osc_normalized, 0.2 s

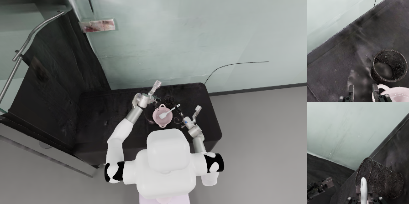R 518 -179 122, 92 38 -11, 11 -50 -86, 11. L 590 -33 168, 55 -43 -71, -62 -78 -1, 34. Camera -146 47 1271, 53 -3 -84, -8 -100 -1

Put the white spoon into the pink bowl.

[-0.009, 0.002, -0.055, 0.000, 0.000, 0.000, 1.00, -0.010, -0.082, -0.006, 0.018, 0.041, 0.004, 0.04]
